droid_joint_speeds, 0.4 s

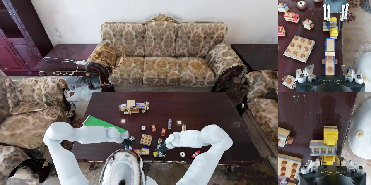R joints 42 50 -123 93 -124 -7 25, 399 -152 31, -5 49 -87, -100 -9 0, 39. L joints -42 -53 105 -103 -69 16 18, 418 19 104, 5 -52 -85, -100 -7 -2, 74. Camera -81 -59 1262, 70 4 -71, 3 -100 -3

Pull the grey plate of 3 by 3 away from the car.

[0.22, -0.17, 0.04, 0.03, 0.20, 0.01, 0.13, 0.00, 0.00, 0.00, 0.00, 0.00, 0.00, 0.00, 0.00, 0.26]
